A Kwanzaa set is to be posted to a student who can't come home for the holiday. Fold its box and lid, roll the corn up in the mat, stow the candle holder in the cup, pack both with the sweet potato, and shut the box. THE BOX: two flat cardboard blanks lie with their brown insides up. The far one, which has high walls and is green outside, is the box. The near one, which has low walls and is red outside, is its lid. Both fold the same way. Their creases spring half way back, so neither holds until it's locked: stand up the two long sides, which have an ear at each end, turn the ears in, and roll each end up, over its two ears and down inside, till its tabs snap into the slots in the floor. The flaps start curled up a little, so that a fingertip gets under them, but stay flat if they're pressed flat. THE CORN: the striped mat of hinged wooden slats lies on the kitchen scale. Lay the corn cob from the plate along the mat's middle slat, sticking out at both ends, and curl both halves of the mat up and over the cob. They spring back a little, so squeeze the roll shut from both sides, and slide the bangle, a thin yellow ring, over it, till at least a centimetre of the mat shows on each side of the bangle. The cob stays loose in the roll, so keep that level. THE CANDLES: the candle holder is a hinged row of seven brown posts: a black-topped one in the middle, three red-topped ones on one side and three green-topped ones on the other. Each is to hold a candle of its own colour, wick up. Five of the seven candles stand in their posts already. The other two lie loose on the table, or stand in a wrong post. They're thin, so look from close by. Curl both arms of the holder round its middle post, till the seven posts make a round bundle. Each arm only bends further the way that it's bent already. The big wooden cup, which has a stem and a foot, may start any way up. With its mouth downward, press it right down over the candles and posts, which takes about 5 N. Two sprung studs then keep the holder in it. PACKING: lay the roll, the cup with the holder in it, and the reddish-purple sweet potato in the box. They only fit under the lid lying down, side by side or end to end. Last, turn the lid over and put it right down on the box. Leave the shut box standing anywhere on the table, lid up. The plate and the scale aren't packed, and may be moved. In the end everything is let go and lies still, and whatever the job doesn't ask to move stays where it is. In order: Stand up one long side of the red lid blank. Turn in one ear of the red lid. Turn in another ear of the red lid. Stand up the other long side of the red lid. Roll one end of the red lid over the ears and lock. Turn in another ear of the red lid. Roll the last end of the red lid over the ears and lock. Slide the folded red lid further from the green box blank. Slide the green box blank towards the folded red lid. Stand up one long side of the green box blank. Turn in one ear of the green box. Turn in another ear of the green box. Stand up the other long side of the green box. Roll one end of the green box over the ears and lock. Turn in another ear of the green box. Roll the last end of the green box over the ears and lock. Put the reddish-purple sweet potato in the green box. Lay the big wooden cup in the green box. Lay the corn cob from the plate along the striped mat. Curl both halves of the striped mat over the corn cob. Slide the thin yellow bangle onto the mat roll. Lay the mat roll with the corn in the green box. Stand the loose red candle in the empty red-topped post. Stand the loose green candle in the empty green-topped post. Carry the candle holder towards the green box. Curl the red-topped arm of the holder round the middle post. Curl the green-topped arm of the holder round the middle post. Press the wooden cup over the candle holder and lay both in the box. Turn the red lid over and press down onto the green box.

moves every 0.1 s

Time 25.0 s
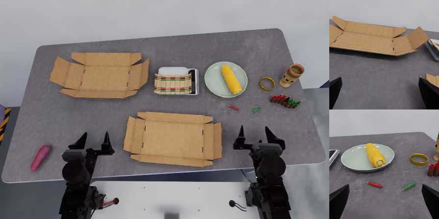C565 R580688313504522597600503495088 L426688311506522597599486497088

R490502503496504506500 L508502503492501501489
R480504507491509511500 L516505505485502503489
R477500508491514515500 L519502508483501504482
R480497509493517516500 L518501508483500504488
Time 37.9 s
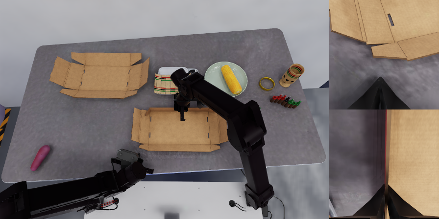C565 R506715344472596503497502400002 L465717295519574565596500472000

L509493520504500496500
L508492514502502498500
L508490514
L509488514
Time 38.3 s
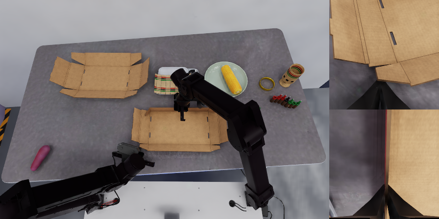C565 R506715344472596503497502400002 L466715302520571567596499473000

L508491510
L508492508
L508493507
L509492508
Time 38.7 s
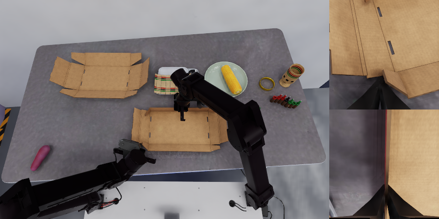C565 R506715344472596503497502400002 L467713305520571567596499473000

L508493508
L508493508
L508494507
L507494504
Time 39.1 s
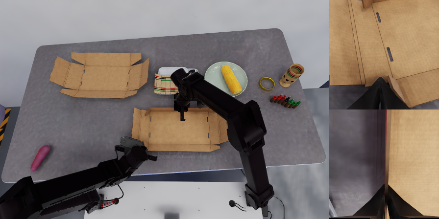C565 R506715344472596503497502400002 L468712307519571567596500473000

L506495502
L505496502
L505496502
L505496502
L505496502
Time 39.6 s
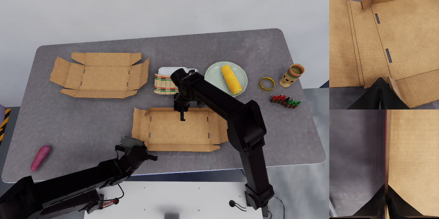C565 R506715344472596503497502400002 L469712307520571567596499472000

L504496501
L502497501
hold
hold
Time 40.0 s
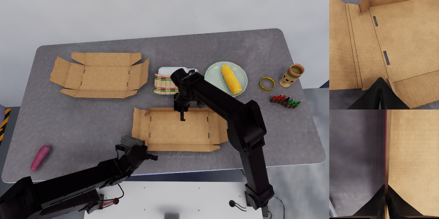C565 R506715344472596503497502400002 L470711307521570568596498472000

hold
R501501500 L496506487
R501500500 L491512474
L490513477
L489510484500496501514
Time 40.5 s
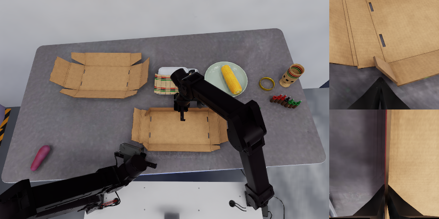C565 R506715344472596503497502400002 L469714300523570567595497470002

L489509485500495501511
L489509488499494502529
L491507494500493502521
L492505498500493501534
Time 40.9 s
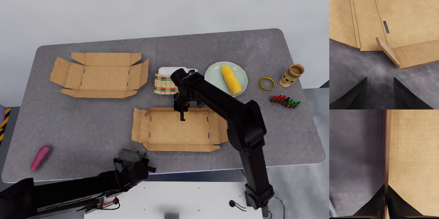C565 R506715344472596503497502400002 L467716296520571568597497475035

L494503500500493501524
L495502501500493501534
L495502501501493502523
L495502504501494502523
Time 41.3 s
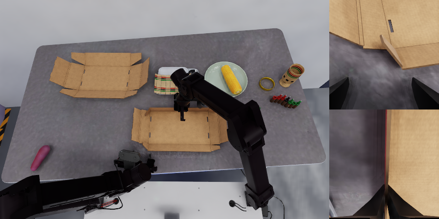C565 R506715344472596503497502400002 L467717296515571569598497482075

L495502508501496502513
L495500512499498500507
L498499514498500499500
L500498511493503497500
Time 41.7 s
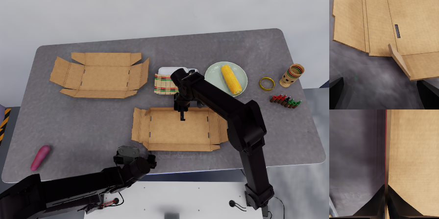C565 R506715344473596503497502400002 L466717300514572568599496484084

L500496509489503496500
R499500497 L500495508485504498500
R498500496 L499495507482506500500
R498500495 L498495508481507500500
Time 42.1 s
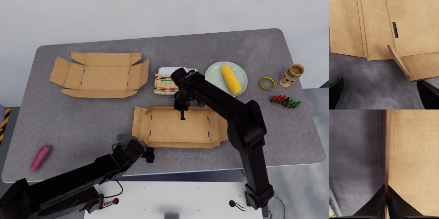C565 R507715345473596505496504400002 L466716303521583552597488481084

R498500495 L498496509481507501500
R498500495 L499497511485506502500
R498500495 L500496512489506502500
R498500495 L501495513496506502500
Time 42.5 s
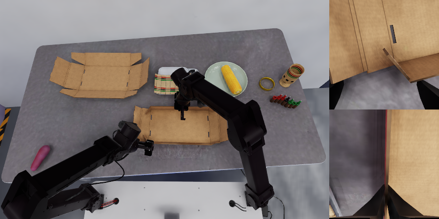C565 R507715345474596505496504400002 L467715306525592530595482476084

R498500495 L503495513500506503500
R498500496 L505494510505510507490
R498500497 L507494508509513510490
R498500498 L507495507514513510487
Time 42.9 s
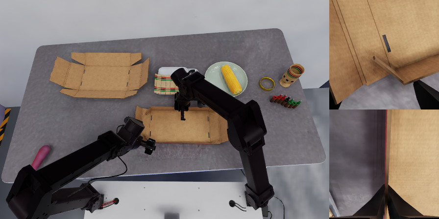C565 R507715345474596504496503400002 L469713309521593530592492461074

R498500498 L507494507517513507491
R498500499 L508495507517513504488
R498500499 L509496507517514503492
R498500499 L510496508513517503488
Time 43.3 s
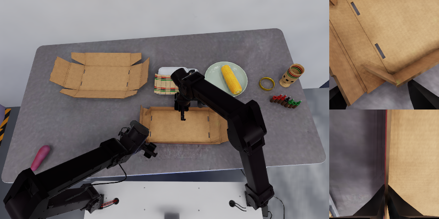C565 R507715344474596504496503400002 L471712310521588542583507445061

R498500499 L512495509511519503491
L513495508510518505491
R498500499 L514495507511516506495
R498500499 L512493506514513507500
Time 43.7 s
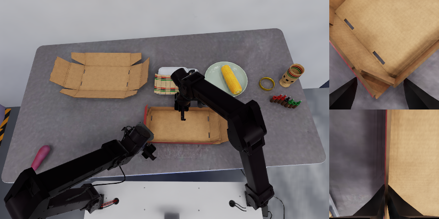C565 R507715345474597504496503400002 L473711312520586547568523431053

R498500499 L512492506516510508500
R498500499 L511492506516508509500
R497500500 L509491507516507511500
R497500500 L508491507513508513500
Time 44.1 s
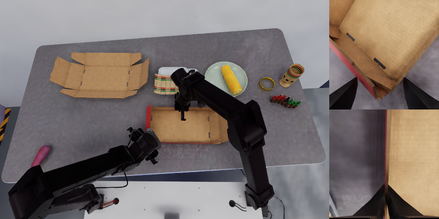C565 R507715344474597504496503400002 L476709312514581557556541428053

R498500500 L508492507510508514500
R498500500 L509492507506510513500
R498500500 L508493506504512512500
R498500500 L507495506500515509500
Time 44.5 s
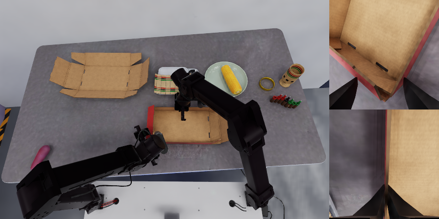C565 R507715344474597503497503400002 L478709312506580560535554424053

R497500500 L507497506497517507500
R497500500 L507498505493517504493
R498500500 L507499504490517503493
R498500500 L506501503487515502495
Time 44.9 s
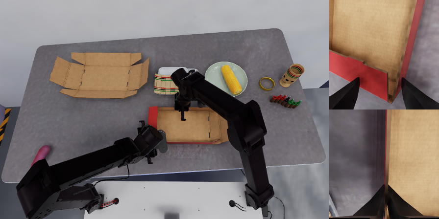C565 R507715344474597503497503400002 L480709313513587547512546412048

R498500500 L505502502486514502500
R498500500 L502502498489516504508
R498500500 L498503495492518506509
R498500500 L495503494495520507513
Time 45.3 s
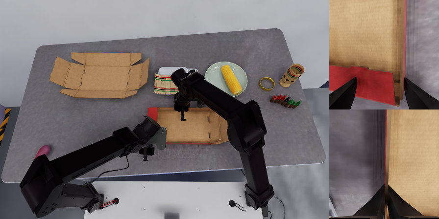C565 R507715344474596503497502400002 L481709313516593534495535407054

L492504494497522507508
R500500503 L491504495499523507507
R501500504 L491504495499523507500
R502500505 L489505497500523507506
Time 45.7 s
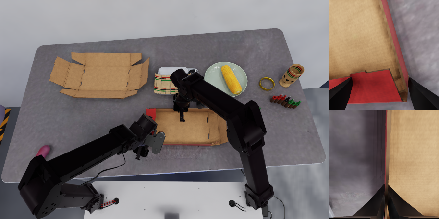C565 R506715343473596502497501400002 L480709312519594528464533413065

R503500505 L488505497500523508500
R503500505 L490505496500523506500
R503500505 L491505497500524505500
R503500505 L493505498500524503496
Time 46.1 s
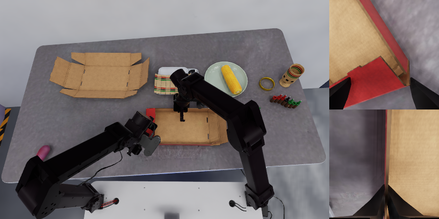C565 R505715343472596502497501400002 L478709313520594526443533425068

R503500505 L495505498500524501500
R503500505 L497505498500524499492
R502500504 L498505498500524499494
R503500503 L499505498499524499492
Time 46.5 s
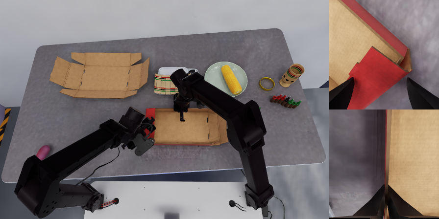C565 R505715343472596501497500400002 L477710315529593523423537448059

R502500503 L499505498498525499494
R502500503 L500504498498525499492
R502500503 L500503497498524499494
R502500503 L500503497498524499492
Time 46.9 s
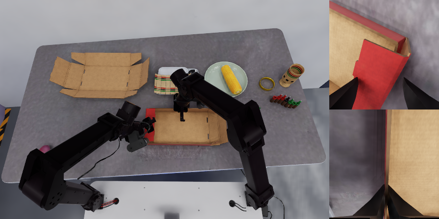C565 R505715343472596501497500400002 L478709316537592515412540473050

R501500502 L500503497498524499494
R501500502 L502503496498521499490
R502500502 L503503495497519499492
R502500501 L504503493496514499487
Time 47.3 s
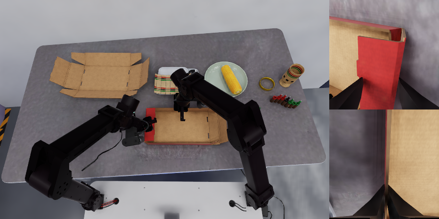C565 R506715344472596502497501400002 L479709318542591507409542496038

L505503492496510499490
L505502491496507499494
L505502491496504498500
L504501491496502498500
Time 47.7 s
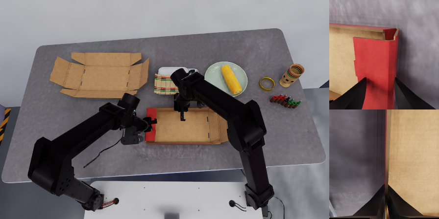C565 R506715344472596502497502400002 L479709318541591504409541501032

L504501491496502498500
L504501491496502498500
L504501491496502498500
L504501492496501498500
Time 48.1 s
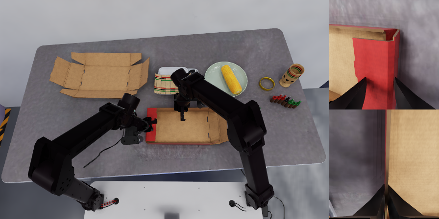C565 R506715344472596502497502400002 L479709318542591503409542502032

L503501494497501499500
L502501495
L501501496
L500501496
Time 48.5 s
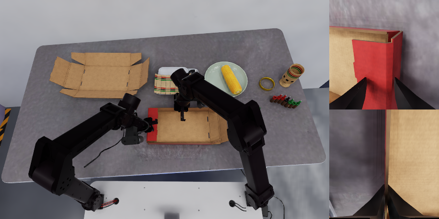C565 R506715344473596502497502400002 L480709317543590502410543503032

L500501497
L499501497
L499501497
L499500498
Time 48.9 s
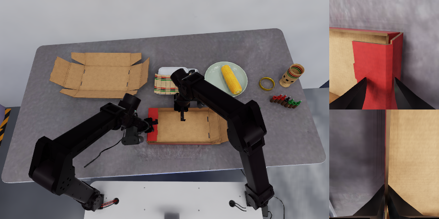C565 R506715344473596502497502400002 L481709316543590501410543502032

hold
hold
hold
hold
L500502501501499507500
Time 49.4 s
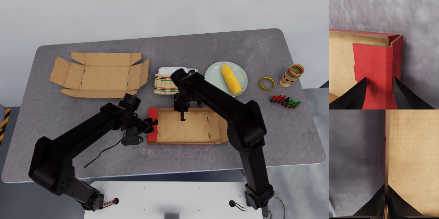C565 R506715344473596502497502400002 L481709316543590500410543502032

L501503501501499514500
L500505501501499519500
L498506501501499521500
L498507502502499520500
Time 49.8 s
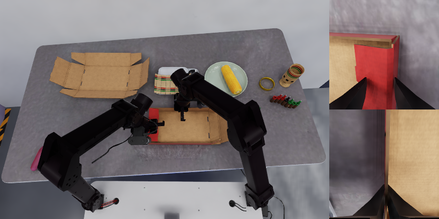C565 R506715344473596502497502400002 L481711316525597500403525502032

L497508502502499520500
L495508503502499516500
L494509504502499512500
L495506505502499507500
